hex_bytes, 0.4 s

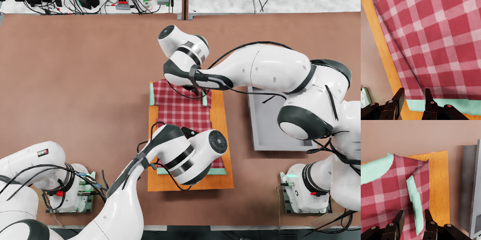R 88 894 472, 41 89 -18, 90 -43 -5, 36. L -52 896 156, -43 90 2, 87 42 -27, 36. Camera 1038, -1 94 35, 100 1 0

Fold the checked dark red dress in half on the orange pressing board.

6E49566E1A028A38219AB8DB6546B25EC88A7DE9AD
